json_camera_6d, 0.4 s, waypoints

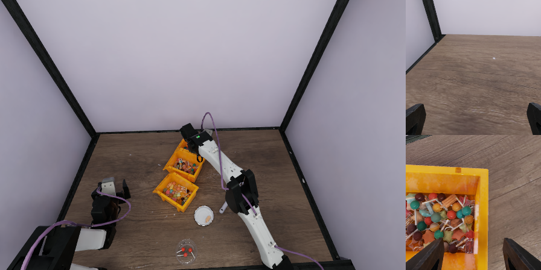R 10 71 965, 22 12 97, 94 26 -24, 50. L -394 217 838, -26 -55 79, 96 -15 22, 87. Camera 873, 1 -66 -75
{"right": {"position": [0.010, 0.071, 0.965], "rotation": [0.279, -0.959, 0.055, 0.935, 0.258, -0.243], "gripper": 0.050}, "left": {"position": [-0.394, 0.217, 0.838], "rotation": [0.000, -0.823, -0.568, 0.965, -0.149, 0.216], "gripper": 0.087}}

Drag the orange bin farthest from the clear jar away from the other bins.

{"right": {"position": [0.021, 0.078, 1.007], "rotation": [0.303, -0.953, -0.008, 0.919, 0.294, -0.263], "gripper": 0.052}, "left": {"position": [-0.394, 0.217, 0.838], "rotation": [0.001, -0.823, -0.568, 0.965, -0.148, 0.217], "gripper": 0.088}}
